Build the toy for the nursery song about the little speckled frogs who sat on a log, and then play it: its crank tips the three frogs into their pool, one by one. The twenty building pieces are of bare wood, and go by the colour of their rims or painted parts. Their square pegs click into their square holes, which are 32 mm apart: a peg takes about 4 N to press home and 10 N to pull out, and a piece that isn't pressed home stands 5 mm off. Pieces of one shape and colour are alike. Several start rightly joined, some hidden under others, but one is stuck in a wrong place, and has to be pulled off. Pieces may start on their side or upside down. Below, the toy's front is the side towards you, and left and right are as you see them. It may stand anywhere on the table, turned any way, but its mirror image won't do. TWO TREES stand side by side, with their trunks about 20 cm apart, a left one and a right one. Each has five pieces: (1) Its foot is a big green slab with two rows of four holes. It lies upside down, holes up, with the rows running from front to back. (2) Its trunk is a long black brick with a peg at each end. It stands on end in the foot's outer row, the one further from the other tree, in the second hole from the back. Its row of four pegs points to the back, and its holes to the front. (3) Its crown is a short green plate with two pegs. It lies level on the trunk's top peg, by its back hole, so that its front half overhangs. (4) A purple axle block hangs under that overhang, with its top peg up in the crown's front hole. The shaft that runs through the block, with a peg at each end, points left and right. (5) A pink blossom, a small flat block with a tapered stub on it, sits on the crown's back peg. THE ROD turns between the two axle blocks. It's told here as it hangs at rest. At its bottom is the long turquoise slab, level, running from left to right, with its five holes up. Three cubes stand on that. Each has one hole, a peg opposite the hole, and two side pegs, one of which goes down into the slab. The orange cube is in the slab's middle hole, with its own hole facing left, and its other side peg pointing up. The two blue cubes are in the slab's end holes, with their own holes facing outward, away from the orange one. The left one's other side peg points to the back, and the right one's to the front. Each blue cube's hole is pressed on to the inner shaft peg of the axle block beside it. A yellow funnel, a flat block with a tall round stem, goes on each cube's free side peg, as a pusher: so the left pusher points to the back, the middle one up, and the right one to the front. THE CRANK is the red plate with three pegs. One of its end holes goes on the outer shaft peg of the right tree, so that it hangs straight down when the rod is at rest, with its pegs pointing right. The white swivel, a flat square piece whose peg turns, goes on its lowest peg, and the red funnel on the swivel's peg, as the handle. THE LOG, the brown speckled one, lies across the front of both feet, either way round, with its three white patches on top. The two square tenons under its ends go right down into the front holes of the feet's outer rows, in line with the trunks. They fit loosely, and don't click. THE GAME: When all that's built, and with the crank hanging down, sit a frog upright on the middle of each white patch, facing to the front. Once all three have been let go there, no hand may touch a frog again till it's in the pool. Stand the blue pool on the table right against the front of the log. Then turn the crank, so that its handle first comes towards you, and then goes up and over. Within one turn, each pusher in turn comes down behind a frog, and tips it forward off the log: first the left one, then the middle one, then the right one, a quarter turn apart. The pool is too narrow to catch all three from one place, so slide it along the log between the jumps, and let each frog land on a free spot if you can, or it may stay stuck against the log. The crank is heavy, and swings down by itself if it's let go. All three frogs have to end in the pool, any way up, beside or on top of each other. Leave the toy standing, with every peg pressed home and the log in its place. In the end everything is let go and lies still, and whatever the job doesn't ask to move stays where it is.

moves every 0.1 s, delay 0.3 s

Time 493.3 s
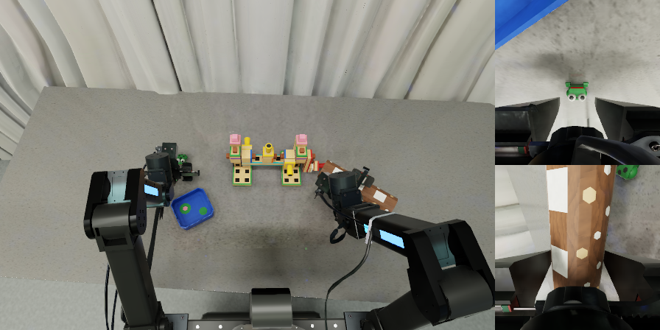C564 R574702326541568560465573441062 L437721357501572569400499503048

R473500491504490499490 L503500501
R468502492505488499490 L502500501
R477500495504492499490 L502500501
R477500499504494499490 L502500501
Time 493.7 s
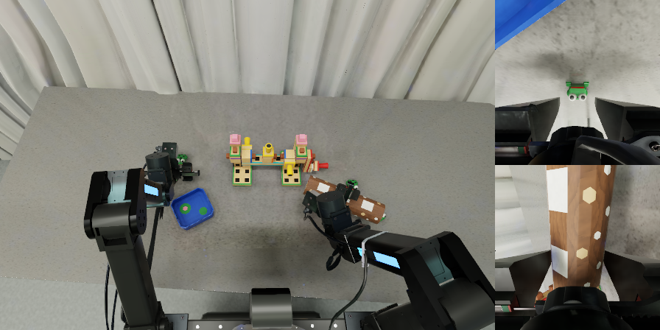C564 R564704319532567567475574438062 L437721357502572569400499503048

R470501499504492498490
R461502502502491499490
R461500506500492500490
R464500508499494501490
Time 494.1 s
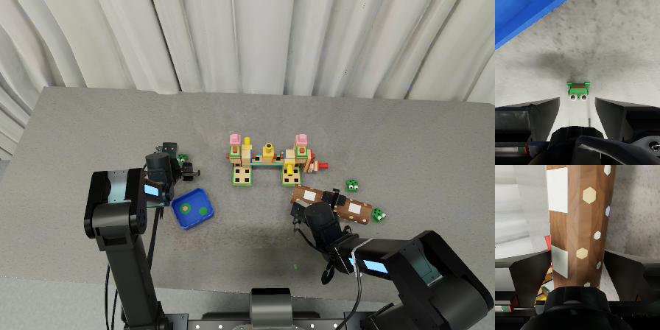C564 R554706317524565572484576437062 L437721357503572570400500504048

R466503508496494500490
R465505510493493500490
R464505512492493501490
R466507513491494501490
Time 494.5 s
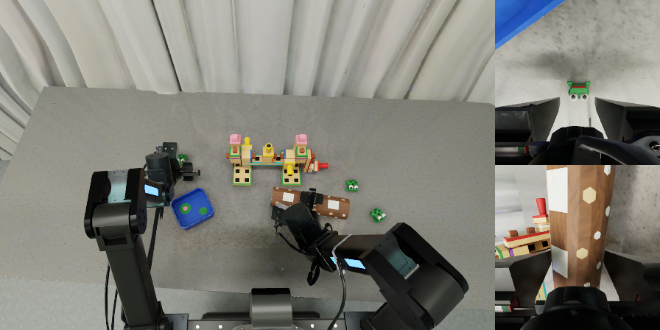C564 R539707319515566573491575434062 L438721357503572570400500504048

R467509514491494500490
R479506508494497499490
R482507507496497499490
R481508511496498499490
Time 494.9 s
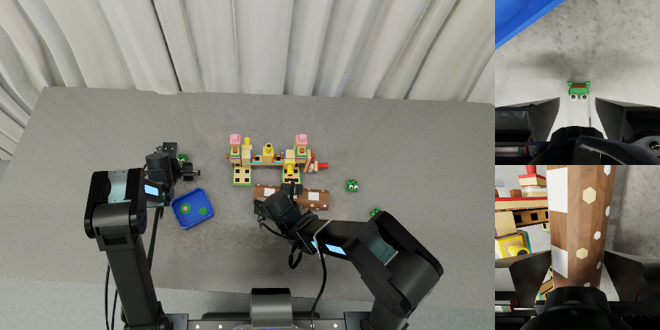C564 R526709325508574567496568426062 L438721357503572570400500504048

R476510514
R478509513500498500490
R485508508
R489505507505500499490
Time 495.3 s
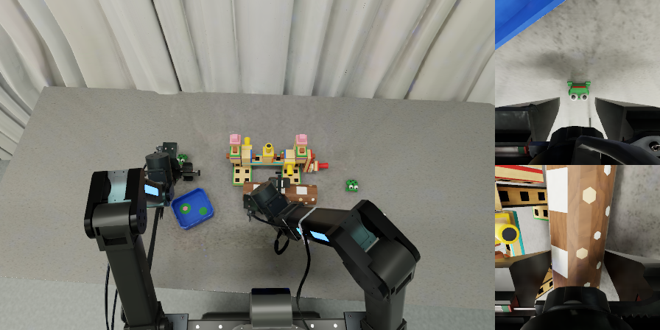C564 R518712329506578563498563422062 L438721357503572570400500504048

R489503508509500499490
R491503510511500499490
R495501510510500499490
R497500509509500499490
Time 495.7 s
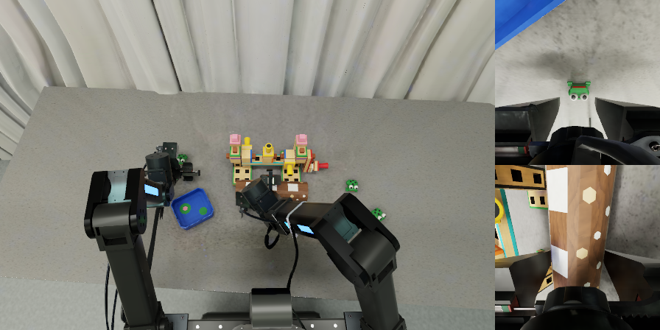C564 R513716332506577564500564423062 L438721357503572570400500504048

R497499506506500499490
R498500506504500499490
R499500506
R499501508
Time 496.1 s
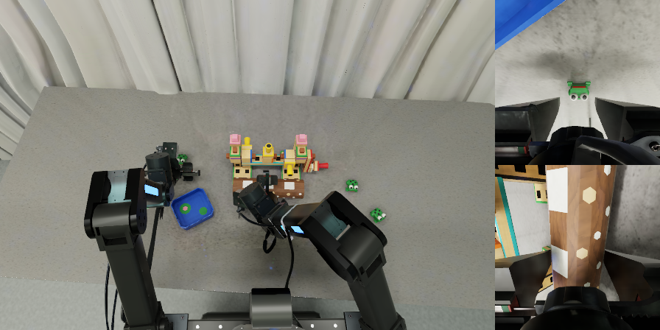C564 R511718335505570571500571430062 L438721357503572570400500504048

R500499507
R500498504
R499497502
R499498502
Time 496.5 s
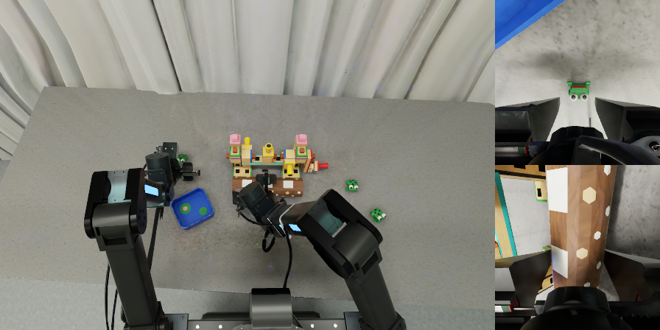C564 R511719337505570572500572430062 L438721357503572570400500504048

R499497502
R499497502
R499498502
R499498502
R499498502
R499497502
R499497501
R500498501
R500498501
R500498501
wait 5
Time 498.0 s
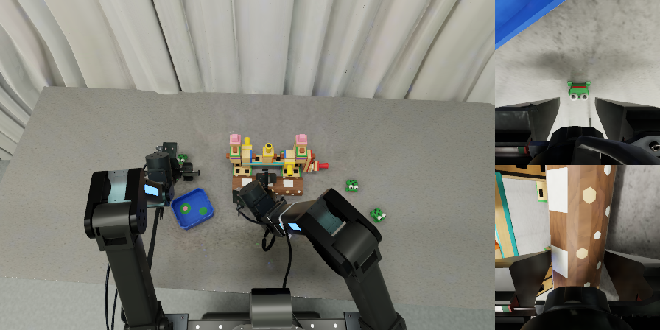C564 R511719338505569572500572431062 L438721357503572570400500504048

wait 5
R500500501500499501490
R500501502500498502490
R500501502499498502490
R500501502
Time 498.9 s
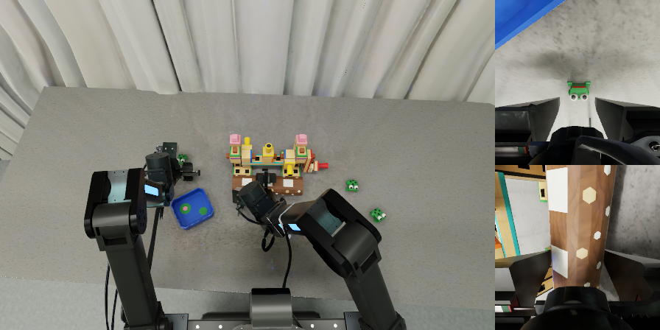C564 R511718338506568573500573432062 L438721357503572570400500504048

R500501504
R499501506
R500502509
R500503509
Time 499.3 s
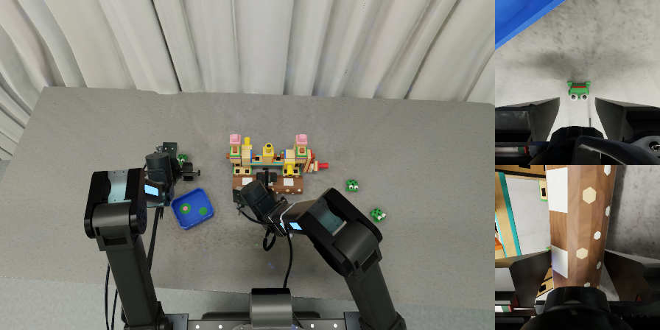C564 R511718339504568573501573432062 L438721357503572570400500504048

R501503509
R501503508
R500502506
R500502504
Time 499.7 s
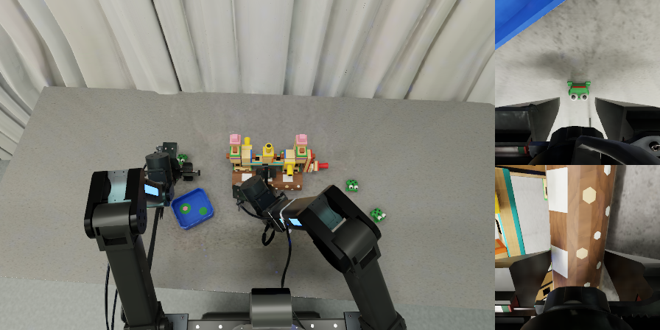C564 R511718342504568573500573432062 L438721357503572570400500504048

R499503502
R500505500
R500506500
R499506500
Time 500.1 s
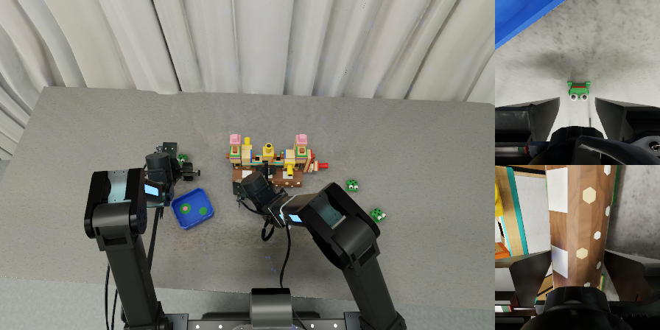C564 R511718345504568573500573432062 L438721357503572570400500504048

R499506500
R499505501
R499505501
R499505500
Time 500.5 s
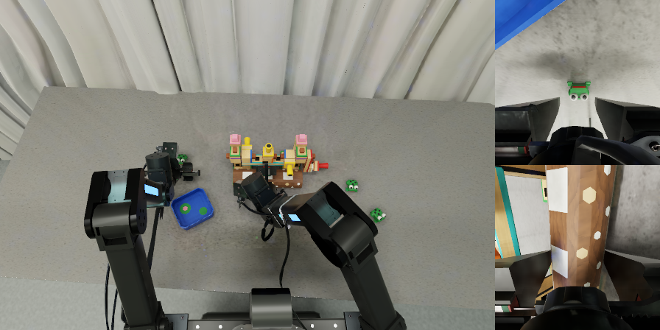C564 R511720344504569573501573431062 L438721357503572570400500504048

R499504500
R498503500
R499503500
R499503500
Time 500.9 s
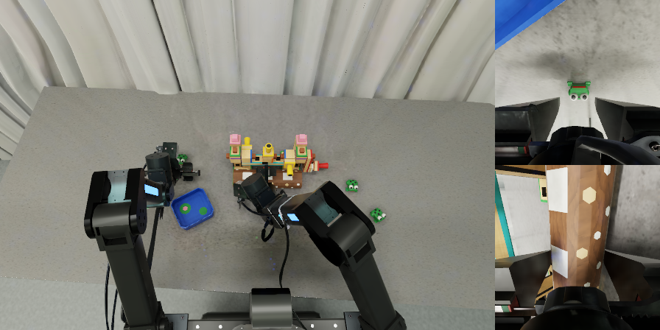C564 R511722345504568573501573432062 L438721357503572570400500504048

R498502500
R498503500
R498503499
R498502499
R498503499
R498503499
R499501500499500501490
R500500500500500500490
R500500500500500500514
R500500500500500500508
R500501499500500500506
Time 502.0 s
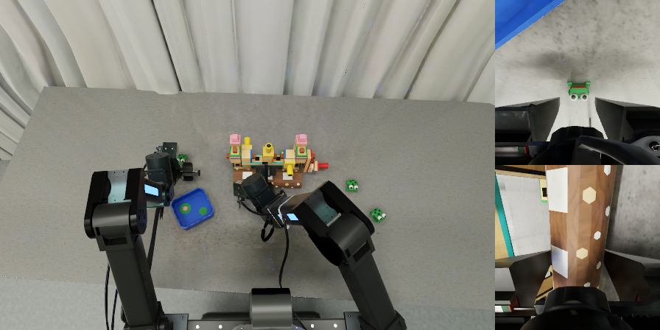C564 R511722345505568573501573432062 L438721357503572570400500504048

R500503498
R500503498
R500503498
R500503498
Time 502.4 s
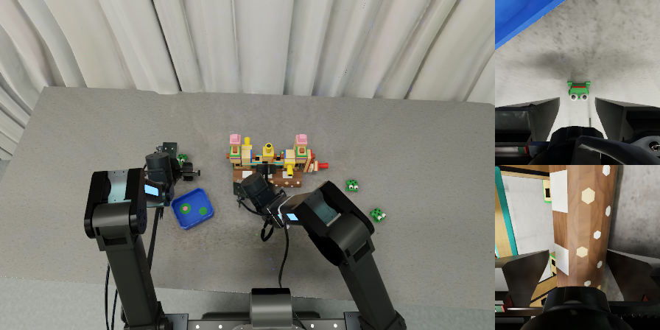C564 R511721346505567574501574433070 L438721357503572570400500504048

R499503498
R500503498
R500503498
R499503498
R499503498
R500503498
R500502498
R499502498
R499503498
R500503498
R500503498
R500503498
R499503498
R500503498
R499502498
R499502498
R499502498
R500503498
R500503498
R499502498
R499502498
R500502498
R500502498
R499502498
R499499494 L500502502
R499495490 L500504505
R499489483 L500508507
R500484479 L500509509
R506486473499499502500 L500510509
R513489470500497505500 L500510510
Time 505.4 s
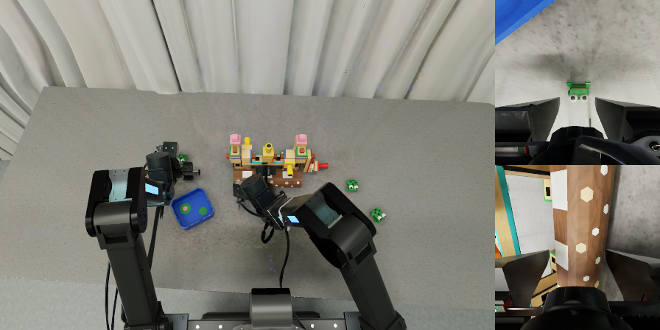C564 R511719344504567574501574433069 L437722359503571570400500504048

R515492470501498509500 L501509508
R511491473501500513500 L501507506
R516494480501504517500 L500504503
R522498486501507520500 L500503500
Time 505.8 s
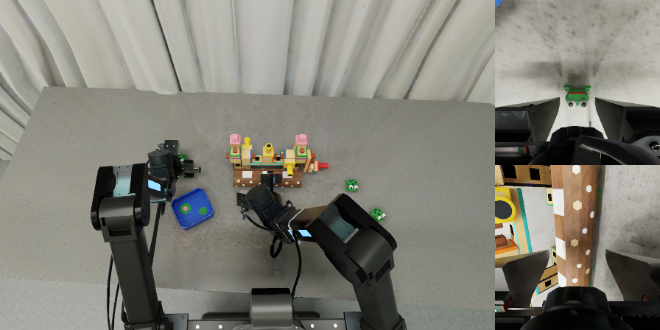C564 R515714334501566575500575434069 L437726362503571570400500505048

R527501493501509521500 L500501499500500500460
R526501497501509521500 L500501500500499500460
R525501500500510521500 L499501500500499500465
R524502501499510521500 L500501500500499500472
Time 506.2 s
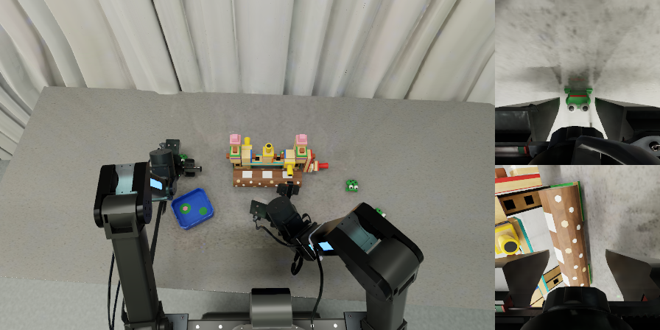C564 R523712326493564576482574436069 L438727364503571570400500505042

R523503501499511520480 L500501499500500500472
R523504501499511520480 L500501499500500500472
R523505500498512519489
R524504500497512519500
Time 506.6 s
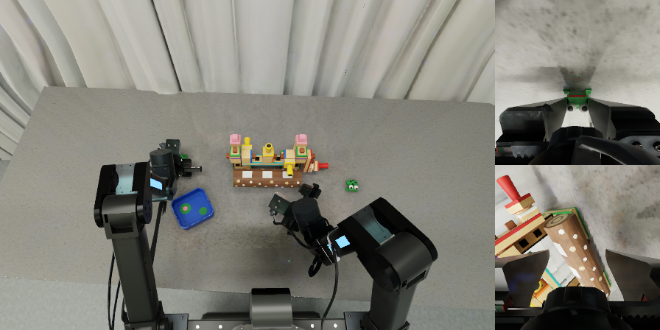C564 R533713327489562578455567440065 L438727364503571570400500505028

R523505500497513518500
R524506500497513518500
R524506499497513517500
R524505499497514517500
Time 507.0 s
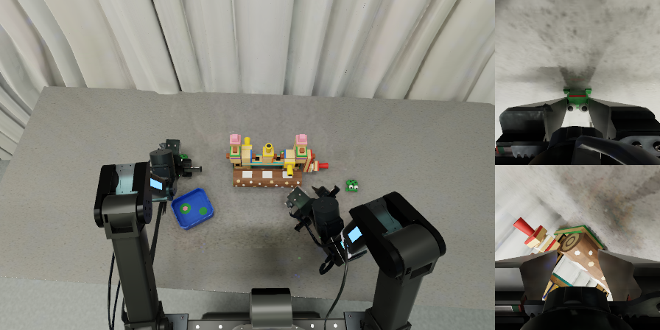C564 R543714328488561579432553449050 L438727364503571570400500505028

R524505499497514517500
R525506498497515516500
R526506498497516515500
R526506498496516515500
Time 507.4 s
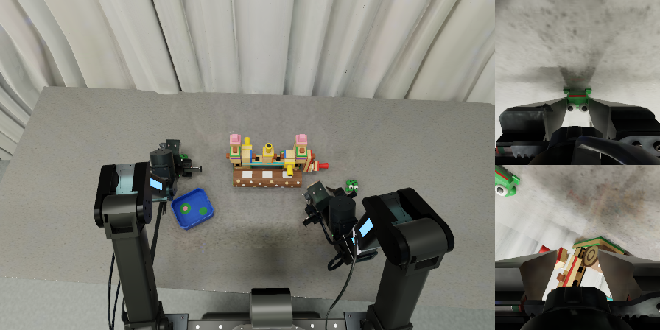C564 R553716329491561579415537462050 L438727364503571570400500505028

R528506498497517514500
R529507497497517513500
R527507497497516511500
R523506497498513509500
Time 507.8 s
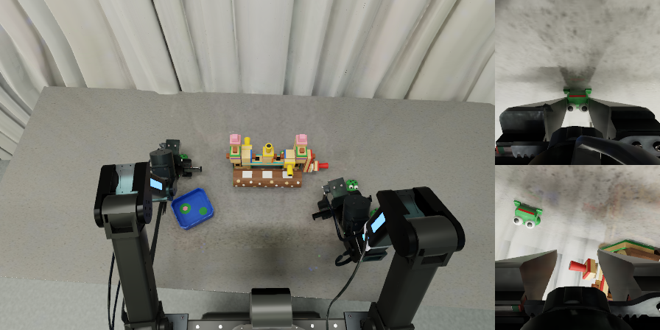C564 R563717329498561579404520481050 L438727364503571570400500505028

R518507496497510507500
R512506496497507505500
R510505497498505504500
R509505496498505503500
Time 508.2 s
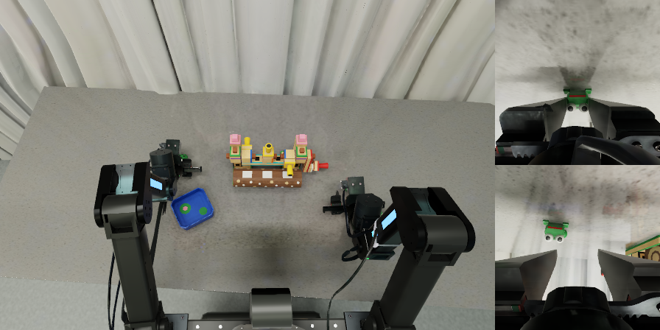C564 R573718330506563578400508500050 L438727364503571570400500505028

R509504497498504503500
R508504497498504503500
R508505496498504502500
R506506498498503502500
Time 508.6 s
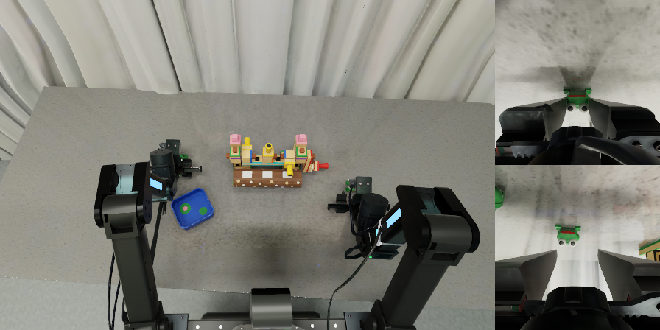C564 R577719330509563577400504508050 L438727364503571570400500505028

R505506499498502502500
R503505499
R501505497
R500504496
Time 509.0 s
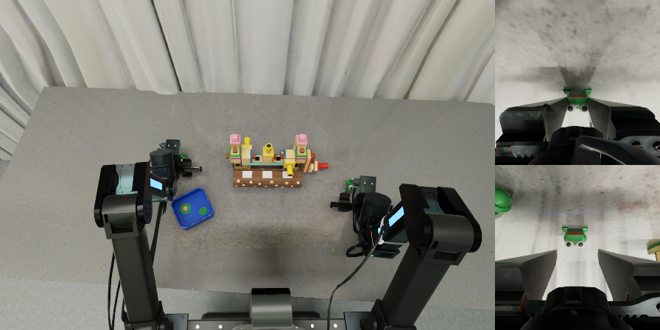C564 R580720330511564576401502512050 L438727364503571570400500505028

R499504496
R499504496
R499504496
R499504496
R499503496
R499503496
R499503496
R499503496
R499503496
R499503496
R500502497
R500501499
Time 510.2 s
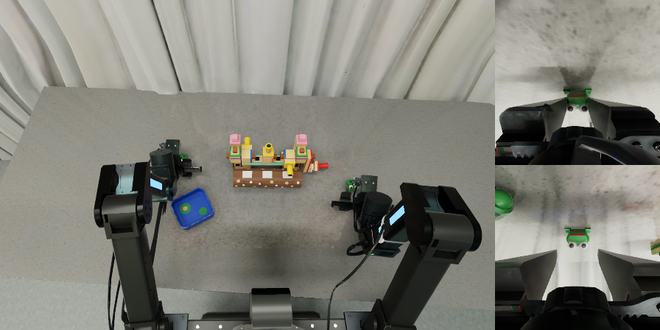C564 R580720330511564576401502513050 L438727364503571570400500505028

hold
hold
hold
R500502503 L500493500
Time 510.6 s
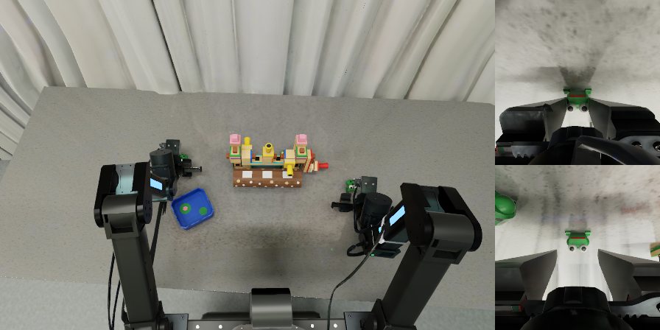C564 R580721329511565575401502513050 L438727364503571570400500505028

R500504505 L500487500
R501507507 L507475499497500499490
R501508509500501500500 L514463500497501499490
R501506507 L513468502
R501505506 L514472498498501499490
R501505507 L517471493496501498490
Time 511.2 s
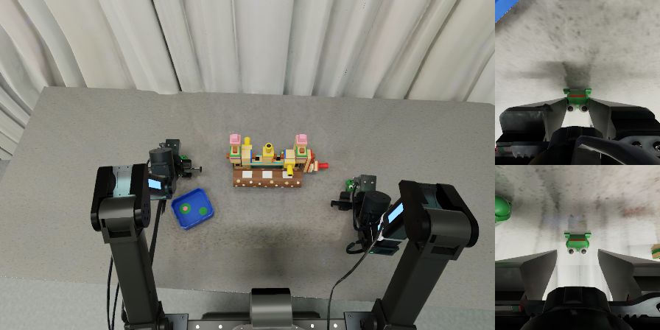C564 R580723332511566575401502513050 L439723361504575566400500505028

R501505508 L520463493495501498490
R500504504 L515473498
R500503503 L514477494498500499490
R500503504 L518474489497500500490
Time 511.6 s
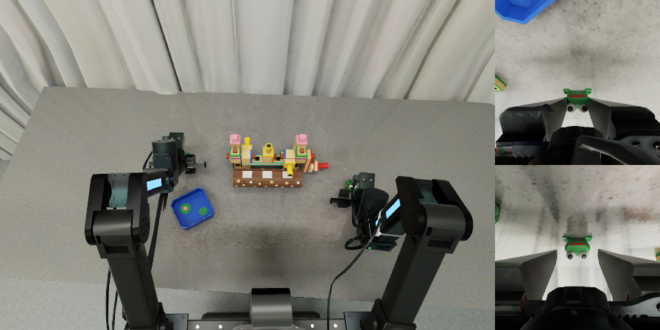C564 R581725335511565575401501513050 L446711358506579561400502507028

R501504505 L522466488497500500490
R500503503 L516475494
L515479492499499500490
L518477488499499500490
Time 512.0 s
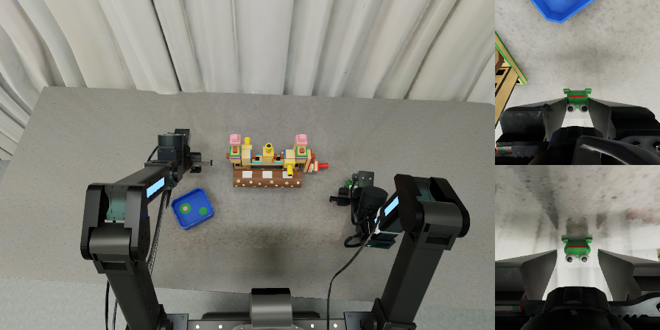C564 R581726336511565575401501513050 L452705354507583556400503508028

L525471485499500500490
L517478492
R501501500501500499460 L517482491500499501490
R501500500501500499460 L521480488500499502490
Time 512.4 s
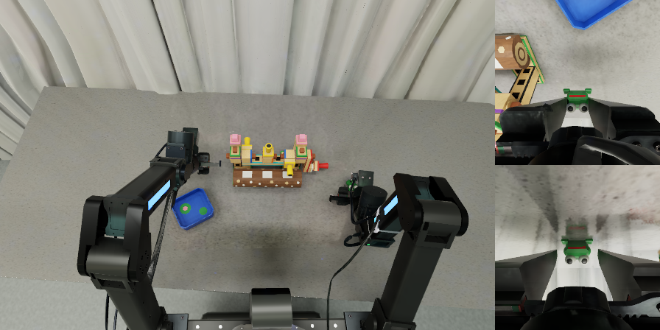C564 R581726336511565575401501513050 L459698349507585552400503509028

R501500500500500500464 L528476485
R500500499500500500473 L529479486502499502490
R500500499500500500473 L529482486503498502490
R500500499500500500473 L524486489503499502490
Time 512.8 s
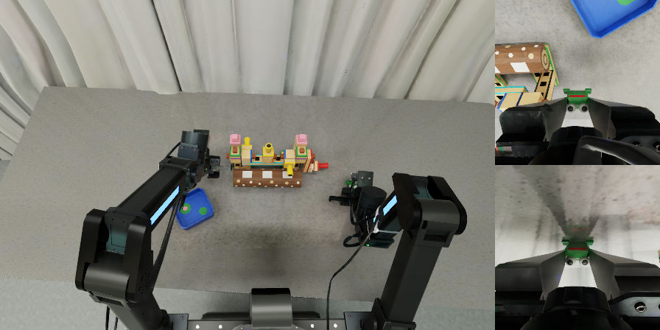C564 R581727336511565575401501513028 L467692342506587549400501510028

L526492492505498501490
L530499494508497501490
L533501494509497501490
L529509502511497499490
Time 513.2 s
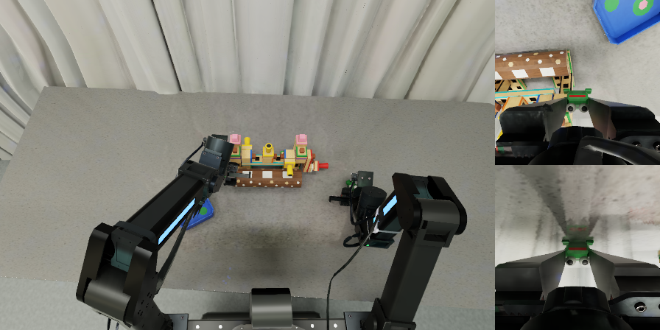C564 R581727336511565575401501513028 L478689336503587548401498510028

L524517508513496497490
L522521511514496497490
L518521513515496495490
L514520514514496494490
